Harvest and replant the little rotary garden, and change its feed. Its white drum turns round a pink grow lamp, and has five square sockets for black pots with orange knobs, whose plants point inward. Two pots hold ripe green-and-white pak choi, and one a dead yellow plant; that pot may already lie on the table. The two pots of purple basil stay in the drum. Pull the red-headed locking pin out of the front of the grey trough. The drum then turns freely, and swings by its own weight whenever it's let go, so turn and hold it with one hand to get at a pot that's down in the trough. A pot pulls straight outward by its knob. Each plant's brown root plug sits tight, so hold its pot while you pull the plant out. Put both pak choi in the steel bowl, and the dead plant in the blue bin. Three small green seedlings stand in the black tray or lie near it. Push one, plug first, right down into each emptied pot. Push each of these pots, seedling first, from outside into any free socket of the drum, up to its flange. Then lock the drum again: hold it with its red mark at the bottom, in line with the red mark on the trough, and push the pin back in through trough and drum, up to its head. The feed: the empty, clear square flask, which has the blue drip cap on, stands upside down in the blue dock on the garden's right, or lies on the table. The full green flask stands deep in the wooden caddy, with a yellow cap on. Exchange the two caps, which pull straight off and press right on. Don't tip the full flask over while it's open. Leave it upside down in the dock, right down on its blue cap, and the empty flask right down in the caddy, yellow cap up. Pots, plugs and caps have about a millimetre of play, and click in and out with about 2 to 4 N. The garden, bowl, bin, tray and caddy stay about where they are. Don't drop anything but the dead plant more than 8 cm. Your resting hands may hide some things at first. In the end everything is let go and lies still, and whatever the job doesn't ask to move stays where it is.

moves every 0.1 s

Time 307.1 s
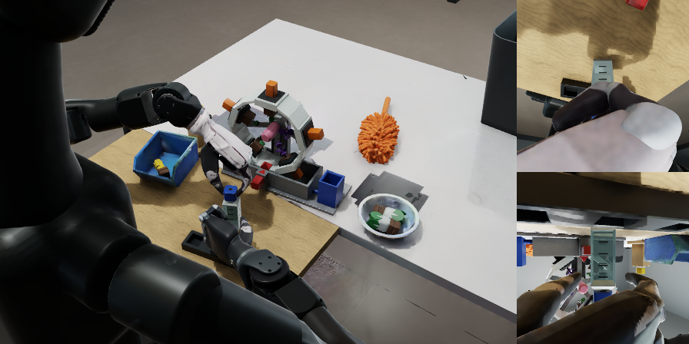C541 R482692437514535593401500515049e532675340 L483683444493588452599499484024e400655469

R504505521 L499506498
R503503519 L499502498
R502502515
R501502512
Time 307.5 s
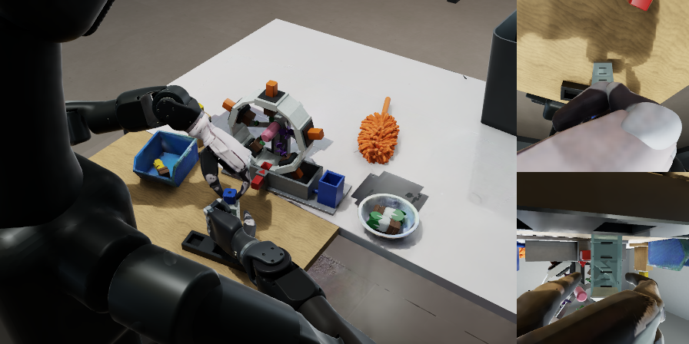C541 R483694443514535593401500515049e531676345 L483685444492588453599500484024e399655468

R500500507
R500499503e503497505
R500498501e503496503
hold
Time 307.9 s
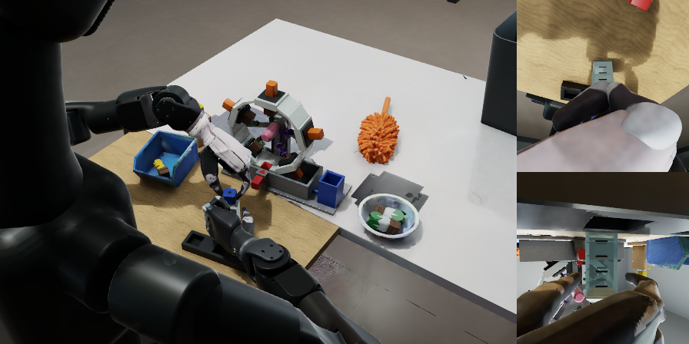C541 R482694444513534593401499514049e531676347 L483685444492588453599500484024e399655468

hold
hold
hold
R502500500500501500460
